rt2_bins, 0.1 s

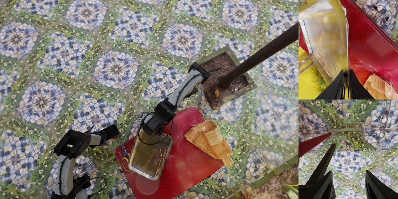R 190 -484 116, -1 1 -100, -4 -100 -1, 49. L 143 6 211, 31 -25 -92, -58 72 -39, 8. Camera 141 -37 1116, -19 10 -98, 47 88 0

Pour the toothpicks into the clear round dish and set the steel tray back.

0 128 128 128 128 128 128 128 129 126 131 131 129 128 255
